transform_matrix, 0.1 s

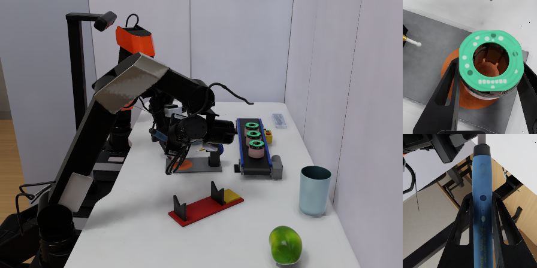R 233 -104 123, -39 76 -52, -13 -61 -79, 15. L 245 -18 42, 34 -72 -60, -90 -44 1, 43. Camera 354 -1099 573, -3 92 -40, 100 4 0
right matrix: 0.913 -0.125 -0.388 0.233 0.239 -0.606 0.759 -0.104 -0.330 -0.786 -0.523 0.123; gripper: 0.015
left matrix: 0.268 -0.900 0.344 0.245 -0.534 -0.436 -0.724 -0.018 0.802 0.011 -0.598 0.042; gripper: 0.043

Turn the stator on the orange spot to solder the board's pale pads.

right gripper: 0.000
left matrix: 0.176 -0.955 0.240 0.254 -0.555 -0.297 -0.777 -0.015 0.813 0.004 -0.583 0.047; gripper: 0.032
